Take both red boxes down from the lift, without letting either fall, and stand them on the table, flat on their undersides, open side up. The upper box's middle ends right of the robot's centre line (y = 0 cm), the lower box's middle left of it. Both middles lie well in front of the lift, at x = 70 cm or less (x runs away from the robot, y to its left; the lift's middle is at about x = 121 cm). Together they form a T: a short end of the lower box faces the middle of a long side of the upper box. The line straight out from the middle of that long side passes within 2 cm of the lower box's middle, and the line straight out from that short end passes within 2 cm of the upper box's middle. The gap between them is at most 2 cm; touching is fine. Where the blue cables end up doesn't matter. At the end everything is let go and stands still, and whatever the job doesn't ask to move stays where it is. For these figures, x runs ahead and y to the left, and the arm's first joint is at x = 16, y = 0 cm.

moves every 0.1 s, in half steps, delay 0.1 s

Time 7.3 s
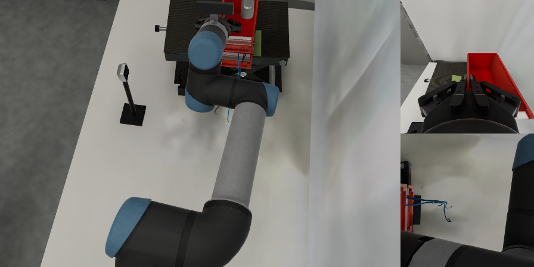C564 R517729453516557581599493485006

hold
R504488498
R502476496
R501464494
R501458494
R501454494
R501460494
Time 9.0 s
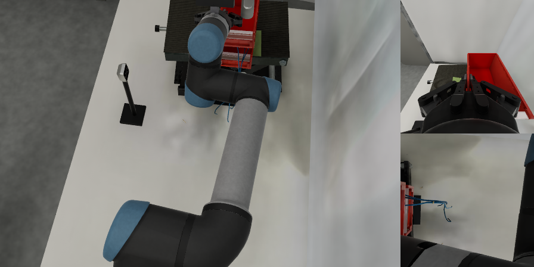C564 R517721452516557580599493485006

R502494498
R502494498
R502494498
R502494500
R502496500
R502496500
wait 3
R503496494
R506492477
R511486451
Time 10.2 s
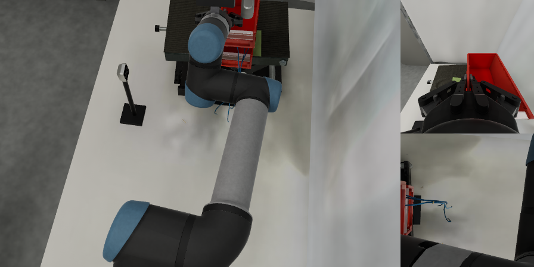C564 R518721451516557581599493485006

R516482422500500502494
R519482397498500504494
R517484375
R512490356498500504494
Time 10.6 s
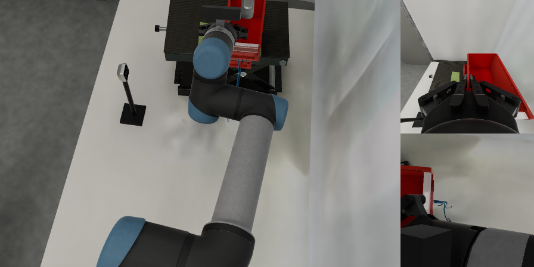C564 R520718437515558580599494485006

R505496341
R498506331501500506494
R489516328
R484524333501500506494
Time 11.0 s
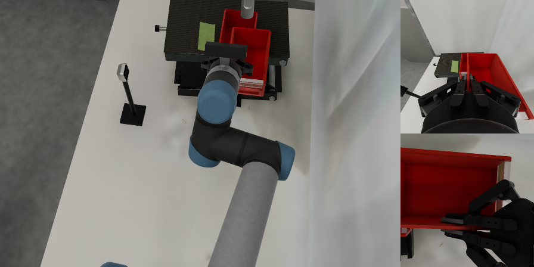C564 R521719409514558580599496485006

R479530341
R474534358498500504494
R475534380
R478528410
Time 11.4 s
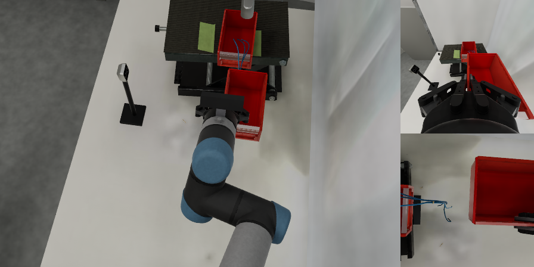C564 R517724381513559580599499485006

R488518445502500502494
R493508477
R499504494
hold
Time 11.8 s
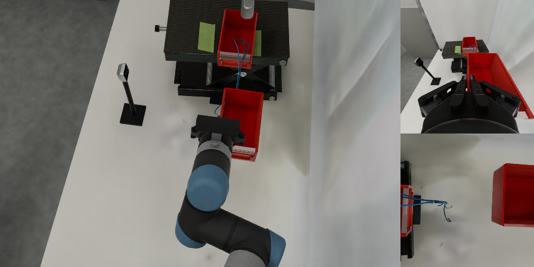C564 R515727372512559580599500485006

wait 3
R502508502
R508528503
R517560506
R525594507
R531622505498498500494
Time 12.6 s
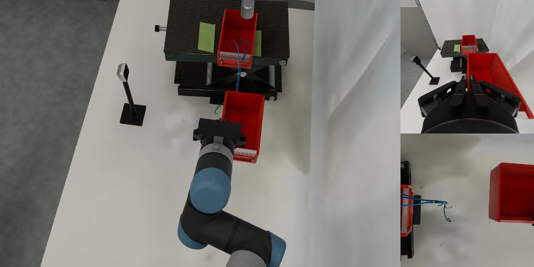C564 R517733372512558580599500485006

R534642498
R533656486
R529664473
R522666457
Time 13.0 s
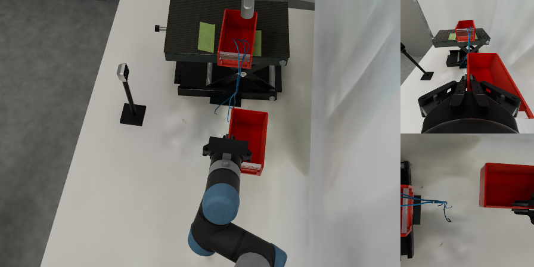C564 R522758371511559580599500486006

R514662444
R505650435
R498634426
R490616423
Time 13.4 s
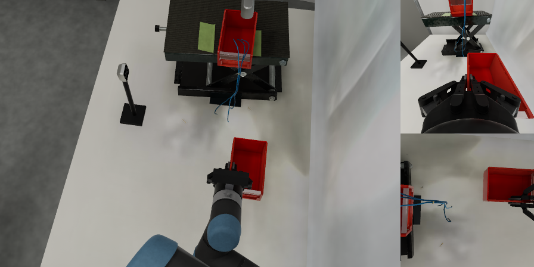C564 R524785361511559580599500486006

R483598421
R480580428
R479560434
R480544446
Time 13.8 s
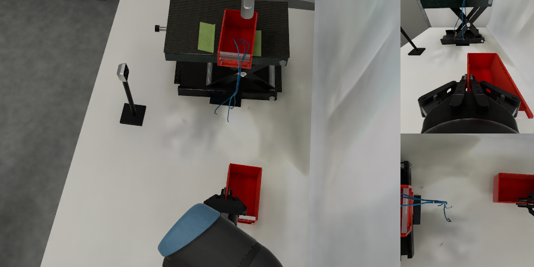C564 R522801348511559580599500486006

R484530460
R489520475
R495512489
R500506496
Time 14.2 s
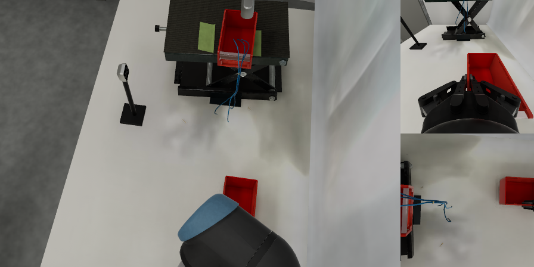C564 R519806341511559580599500486006

R500504498
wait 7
R500506500
R500510500
R500512500
R500508500
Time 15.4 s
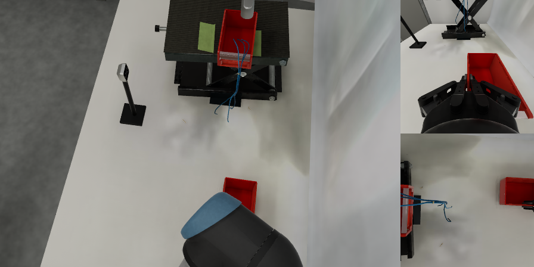C564 R519808341511559580599500486006

R502508500
R502506502
R502506502
R500504502
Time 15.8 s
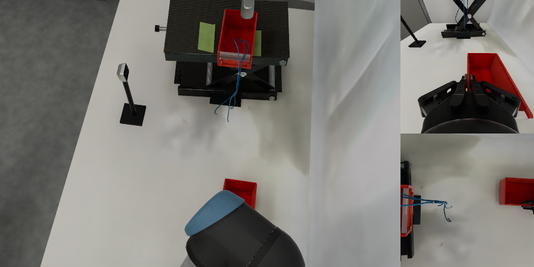C564 R519809340511559580599500486006

R500506502
R500504502
R502504502
R500504502
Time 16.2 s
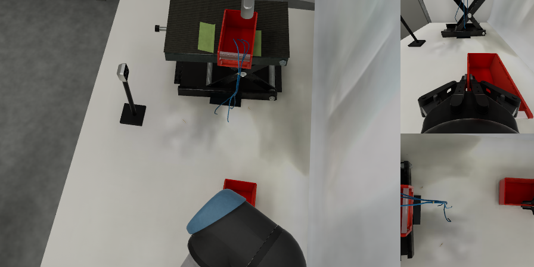C564 R519810340511559580599500486006

R500506502
R500504502
R502504502
R502504502502500500494
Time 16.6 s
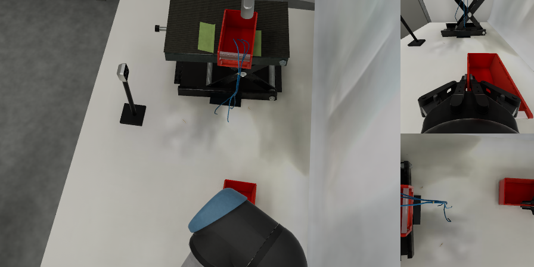C564 R519811340511559580599500486006

R502506502
hold
hold
hold
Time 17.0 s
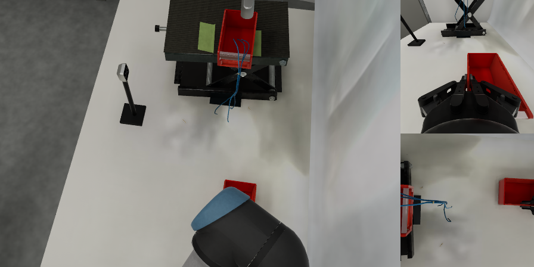C564 R519812340511559580599500486006

hold
hold
R500500500500502500536
R500500500500502500536
R500498500500500500536
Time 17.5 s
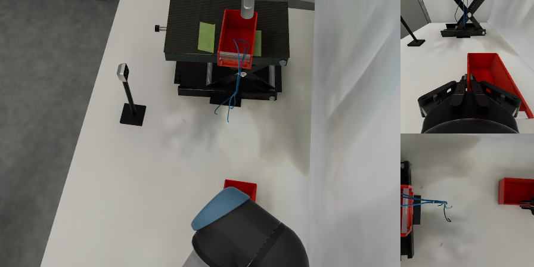C564 R519812341511559580599500486013

R500498500500500500524
R498498500500500500512
hold
hold
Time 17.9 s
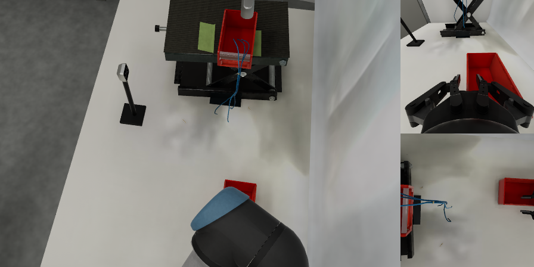C564 R519812341512559580599501485043

hold
R500494502
R503484508
R506470517
R507452527
R508436535
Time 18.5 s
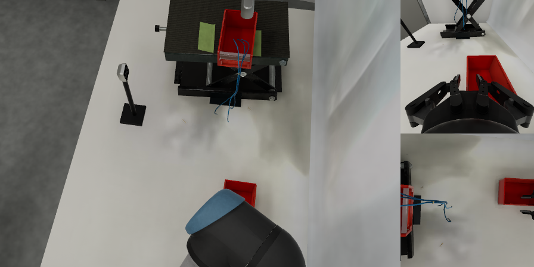C564 R520809342511559580599501485043

R508418539
R504404540
R500390536502498498500
R493380531
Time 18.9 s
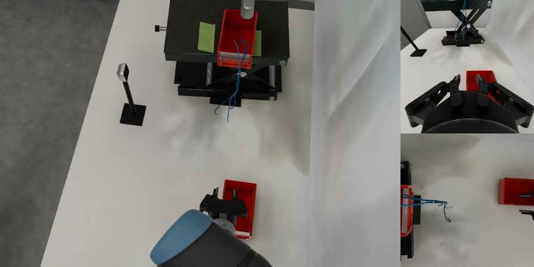C564 R521795349511559580599501485043

R486372524
R479366514
R474368505
R472372497
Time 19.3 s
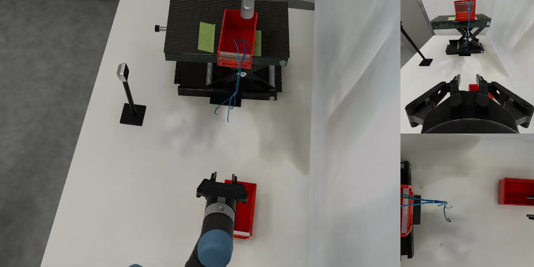C564 R518773352511559580599500486043

R469382489502500500500
R468396483
R470414481
R476434483
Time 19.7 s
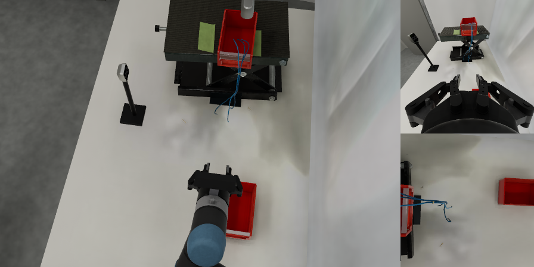C564 R513753350511558581599500486043

R485458490
R493480495
R498494500
R498496500
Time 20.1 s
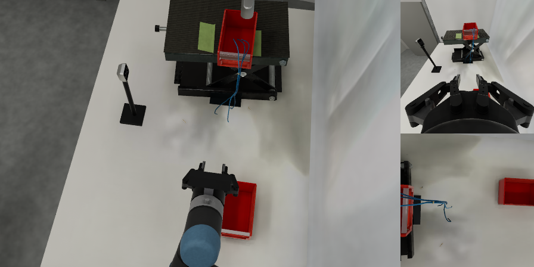C564 R511746349511558581599500486043

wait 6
R503496506
R509488525
R520478554
R528470588
R534464613
